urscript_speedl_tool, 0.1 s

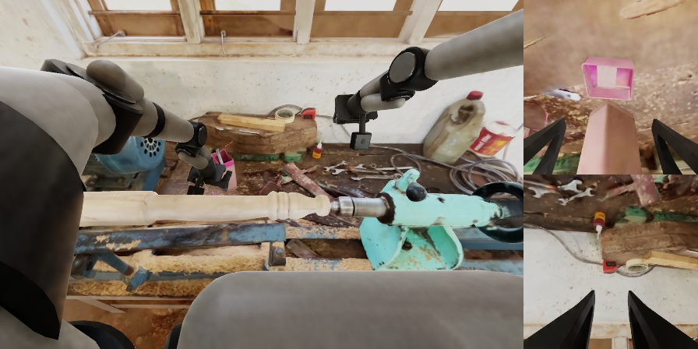R 237 308 530, -5 76 65, -100 0 -8, 35. L -166 528 455, 4 99 13, -97 0 25, 88. Base. Camera 637, 0 72 70, 100 0 0

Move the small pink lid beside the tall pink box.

speedl(in_tool([0.000, 0.000, 0.000, 0.00, 0.00, 0.00]), a=5) # right
rq_move(154) # right
speedl(in_tool([0.051, 0.036, 0.020, -0.09, 0.11, 0.04]), a=5) # left
rq_move(0) # left
set_base([0.000, 0.000, -0.01])
